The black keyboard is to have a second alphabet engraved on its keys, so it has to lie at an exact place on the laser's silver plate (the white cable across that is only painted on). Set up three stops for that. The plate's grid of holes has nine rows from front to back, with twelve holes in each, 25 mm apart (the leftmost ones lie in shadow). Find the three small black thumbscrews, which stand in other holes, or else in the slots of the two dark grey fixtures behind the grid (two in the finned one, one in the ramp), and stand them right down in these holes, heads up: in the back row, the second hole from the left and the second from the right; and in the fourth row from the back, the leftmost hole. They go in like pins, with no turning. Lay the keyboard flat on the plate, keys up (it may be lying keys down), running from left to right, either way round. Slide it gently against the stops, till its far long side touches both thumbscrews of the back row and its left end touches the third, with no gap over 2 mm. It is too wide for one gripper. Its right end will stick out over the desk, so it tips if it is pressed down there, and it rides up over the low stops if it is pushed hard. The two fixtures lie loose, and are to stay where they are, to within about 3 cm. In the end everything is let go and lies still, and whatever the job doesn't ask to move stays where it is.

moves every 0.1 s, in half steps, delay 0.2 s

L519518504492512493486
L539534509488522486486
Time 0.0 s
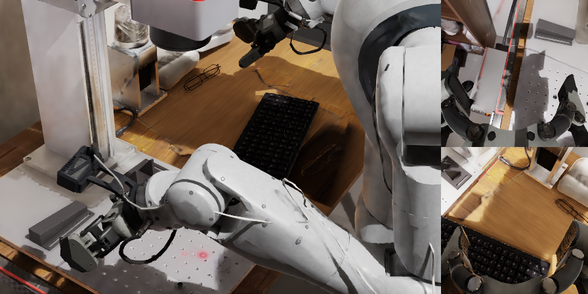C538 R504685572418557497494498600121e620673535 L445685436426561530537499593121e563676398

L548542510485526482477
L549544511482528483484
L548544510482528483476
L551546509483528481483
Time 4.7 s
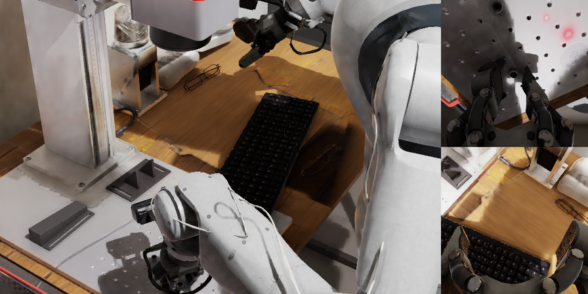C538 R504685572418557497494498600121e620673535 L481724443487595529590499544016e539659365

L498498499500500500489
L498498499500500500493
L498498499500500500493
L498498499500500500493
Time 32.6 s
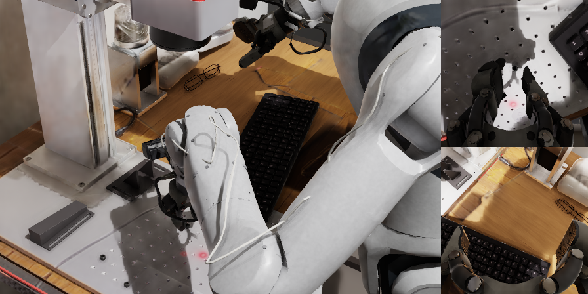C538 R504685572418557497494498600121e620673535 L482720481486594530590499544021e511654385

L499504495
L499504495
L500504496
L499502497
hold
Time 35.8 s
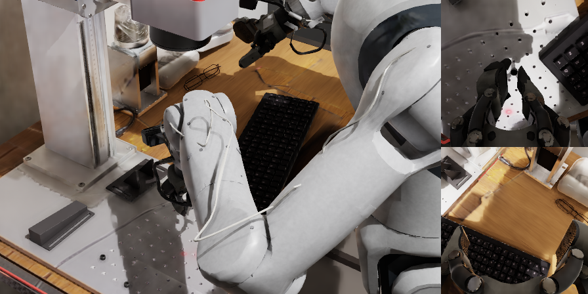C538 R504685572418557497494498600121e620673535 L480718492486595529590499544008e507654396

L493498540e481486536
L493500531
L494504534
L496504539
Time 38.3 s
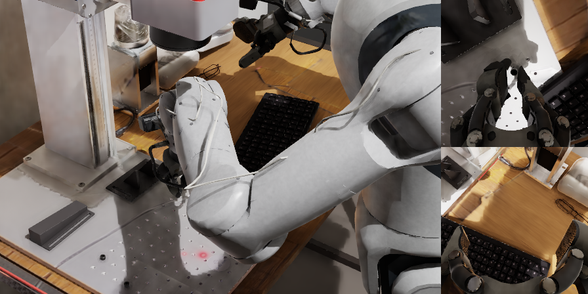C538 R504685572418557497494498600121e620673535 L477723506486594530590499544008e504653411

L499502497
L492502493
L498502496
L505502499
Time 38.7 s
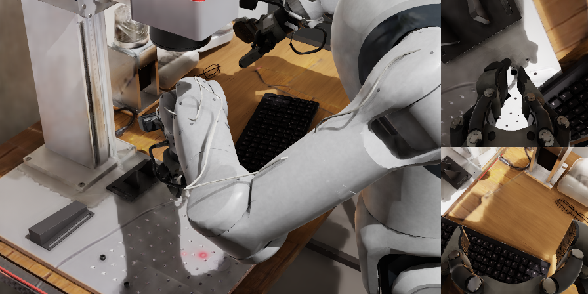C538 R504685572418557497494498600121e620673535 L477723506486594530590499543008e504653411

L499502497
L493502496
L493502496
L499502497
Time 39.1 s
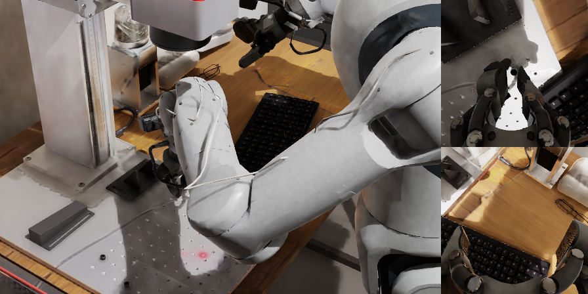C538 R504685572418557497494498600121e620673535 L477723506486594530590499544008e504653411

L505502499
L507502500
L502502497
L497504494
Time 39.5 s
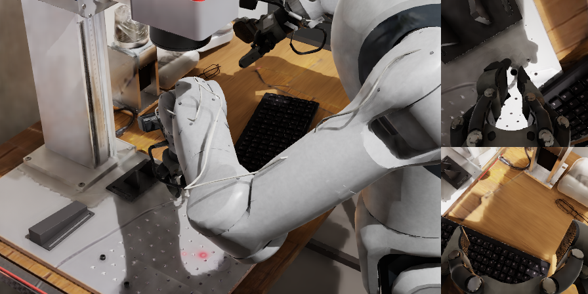C538 R504685572418557497494498600121e620673535 L477723506486594530590500544008e504653411

L499504495
L500504493
L500504493
L499504495
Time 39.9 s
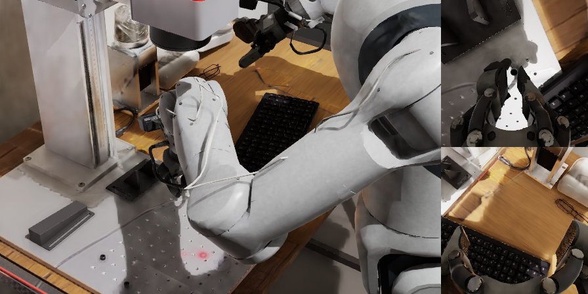C538 R504685572418557497494498600121e620673535 L477723506486594530590499544008e504653411

L499504495
L499504495
L499504495
L500504496
L500504496
L499504495
L502502497
L505500499
L500500496
L495502492
L499502497
L507500500
L501502498
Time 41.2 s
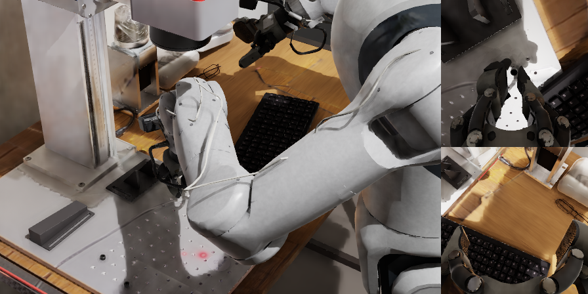C538 R504685572418557497494498600121e620673535 L477723506486594530590499544008e504653410

L493502496
L498502499
L507502500
L501502498
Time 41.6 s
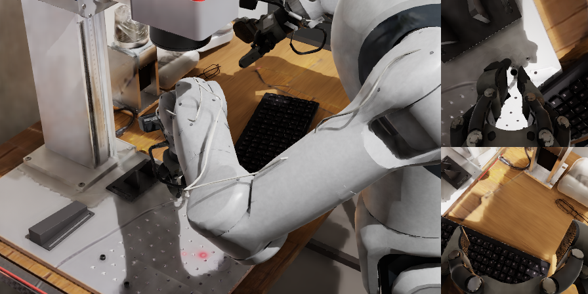C538 R504685572418557497494498600121e620673535 L477723506486594530590499544008e504653410

L492502498
L499502497
L510502499
L503500499
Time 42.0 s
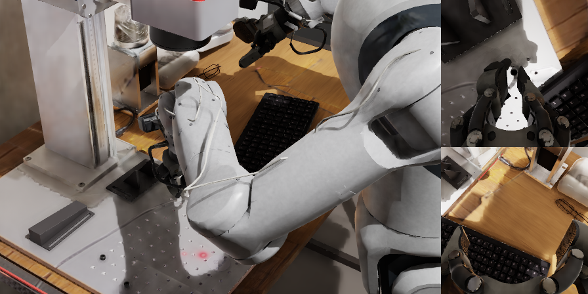C538 R504685572418557497494498600121e620673535 L477724505486595530590499544008e504653410

L494500499
L494500499
L502500501
L508498502
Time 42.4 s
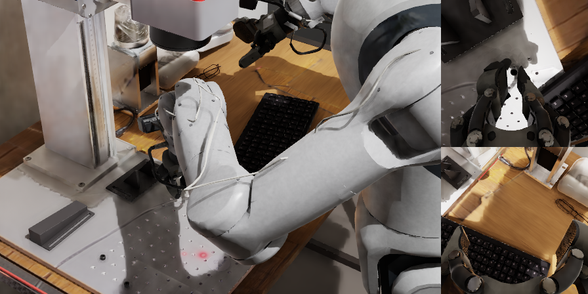C538 R504685572418557497494498600121e620673535 L477724505486595530590499544008e504653410

L510498503
L504500500
L500502496
L502502497
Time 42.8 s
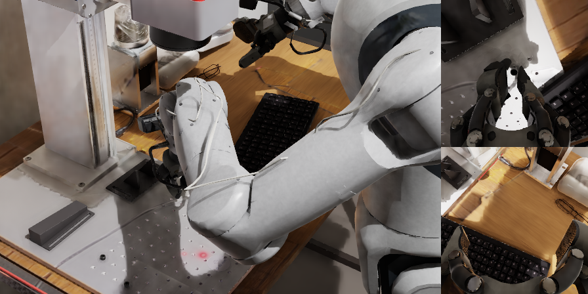C538 R504685572418557497494498600121e620673535 L477724505485594529589500545008e504653410

L504502498
L504502498
L504502498
L504502498
L504502498
L504502498
L504502498
L504502498
hold
L500502500
L498502503
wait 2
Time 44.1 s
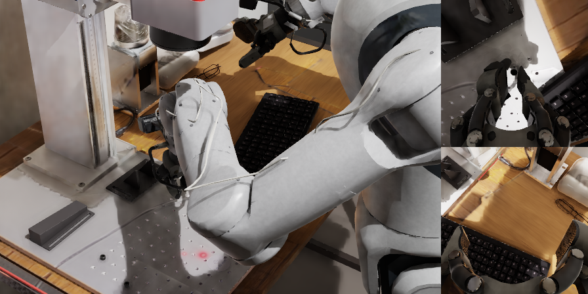C538 R504685572418557497494498600121e620673535 L477724505486595529590500544008e504653410

hold
hold
R510506506496502500494 L499498502502500501515
R521514512490502497494 L499498502502500501515
R534524520485504494489 L499498502502500501512
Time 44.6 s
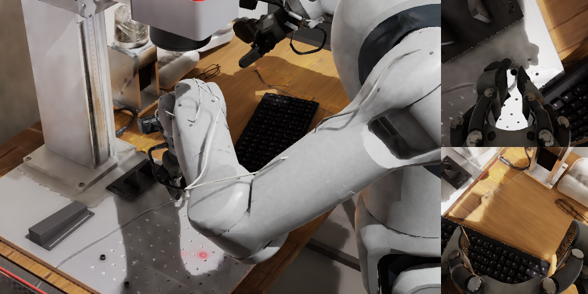C538 R505685572418557496494499600119e621673535 L477724506486595529590499544009e504653411

R541528524483506493492
R547530527483506493487 L504472493
R547532527483506493491 L510446487
R541528524485506494486 L521444473
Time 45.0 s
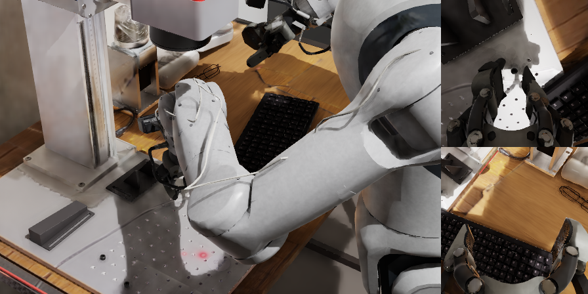C538 R513690576420560491498513599103e624671535 L478721504486595529590499544021e504652408

R534524520487504495491 L532456458
R531520518487504495494 L539466449
R520514514493502496500 L526478471
R527518518491502495491 L522484471501504503500e492482465
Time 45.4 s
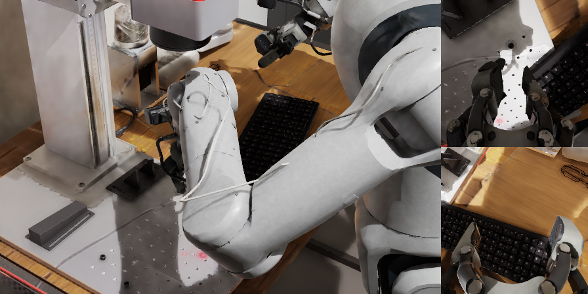C538 R519694580422561487501522598092e626669536 L483713497486594530590499544021e503650401

R537524520485504494492 L528484456500506504500e493476452
R547530527482506492487 L525486454499518513507
R547530527481506493491 L518490466500526521507
R547530527483506493487 L515494470498528522510
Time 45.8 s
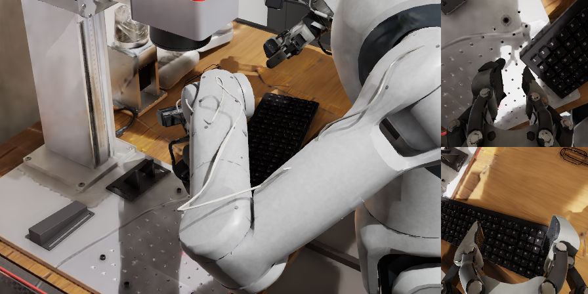C538 R526698583423562482505533594079e629667538 L488710490482593531593506536025e503647391

R547530527483506493491e528470528 L518496469498530522507
R547530527482506492487e529466533 L518496466500530523509
R549532527482504492491 L519498464500528523506
R544532524482504492487 L518498462498528522509
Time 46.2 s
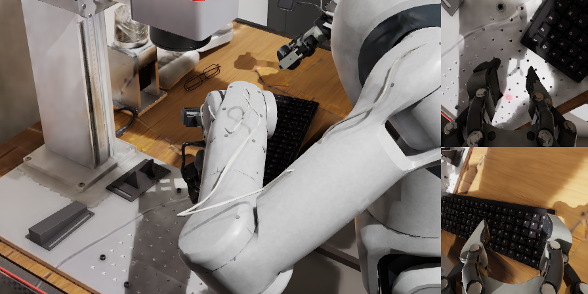C538 R535704588425562477510545589063e633663542 L491709483473590536596522516036e504643382

R539532521482506492491 L520498463498530522506
R530536515489504496492e513480521 L517498463498528522509
R524540510493502496500e511482516 L520500463500528521507
R516528500 L513500478498516511500
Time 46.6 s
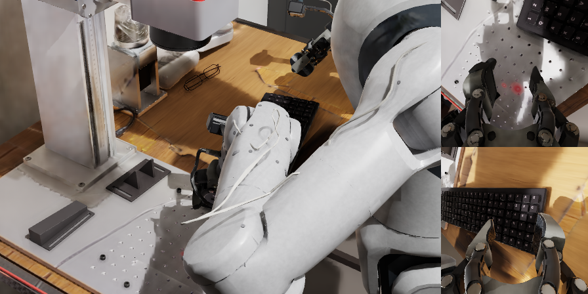C538 R541709592426562473514553584052e635660546 L494708477467585541593536499045e505640375

R506522497 L510502478498514511506
R502524497 L508498482501518514506
R501526494 L513502478498516511500
R500518496 L508500486498510508500
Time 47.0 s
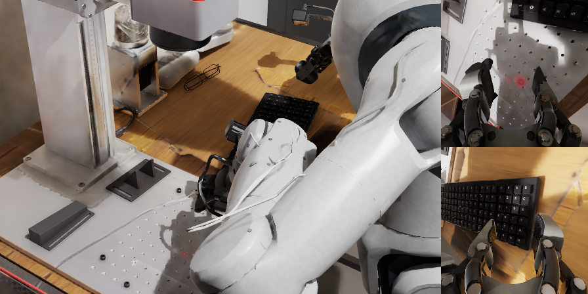C538 R543715591427563472515554583050e635659547 L497708473464582545588546486053e508637369

R500512496 L506498490500510507506
R499512497 L507498488500510507505
R499512497 L506500485499508506500
R499510497 L506500490500510507500
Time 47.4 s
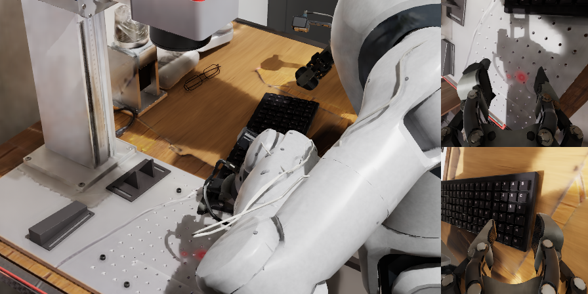C538 R544718591427563472515554583050e635660546 L498708470463580547584551480058e509634365

R499510497e503496502 L506498490500510507500
R499510497e505494503 L507500488499508506500
R502508497 L505500491500506504500
R501504498 L502500497
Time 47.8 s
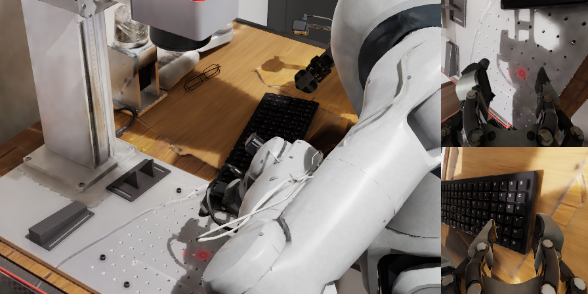C538 R543720590427562472515554583050e634660546 L499708468462578549580555475058e511633363

hold
hold
hold
R501506498
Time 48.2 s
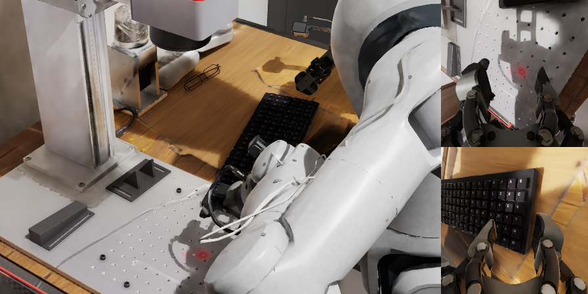C538 R543720590427563472515554583050e635660546 L499708467462578550579555474058e511632362

R502510497
R500512496
R498510496
R498510496
R499508497
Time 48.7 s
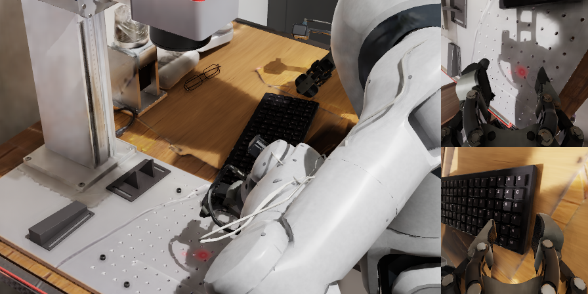C538 R544722590428563472515554583050e634661546 L499708467462578550579555474058e511632362

R499508497
R501506498
R499506497e504494505
R498506499e505492508
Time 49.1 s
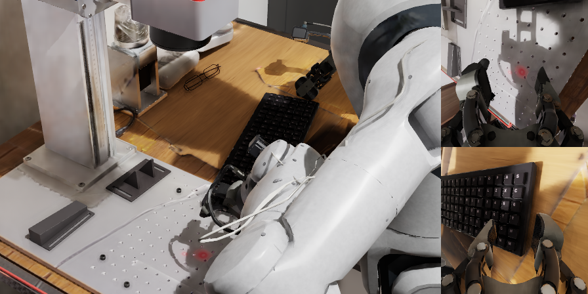C538 R544724589427563472515554583050e634661546 L499708467462578550579555474058e511632362

R503508499
R500500500
hold
hold
